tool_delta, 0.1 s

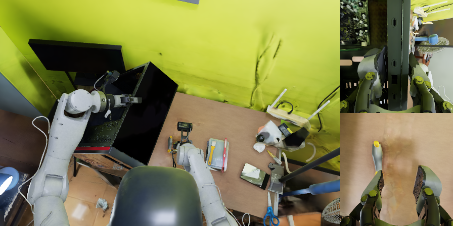R 75 1281 427, -8 86 51, 99 13 -6, 50. L -124 978 510, 78 54 32, 62 -76 -20, 28. Camera 1368, 1 91 42, 100 -1 0

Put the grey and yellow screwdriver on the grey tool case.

R498476511502502499501 L506509495498502501472
